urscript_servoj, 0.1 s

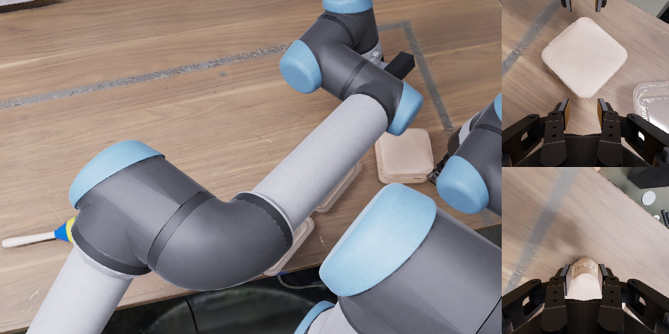R joints -231 -87 131 -135 -80 95, 395 -458 74, 15 9 -98, -55 83 -1, 33. L joints -232 -35 52 -105 -115 95, 524 -374 70, -35 -23 -91, -55 84 0, 34. Camera 7 -4 1138, 41 -10 -91, -23 -97 0
servoj([-4.0345, -1.5131, 2.2860, -2.3632, -1.3968, 1.6661]) # right
rq_move(155) # right
servoj([-4.0500, -0.6175, 0.9094, -1.8251, -2.0037, 1.6580]) # left
rq_move(152) # left

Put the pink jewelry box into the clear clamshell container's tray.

servoj([-4.0299, -1.4934, 2.2972, -2.3938, -1.3969, 1.6709]) # right
rq_move(159) # right
servoj([-4.0517, -0.6129, 0.9250, -1.8457, -2.0038, 1.6558]) # left
rq_move(158) # left
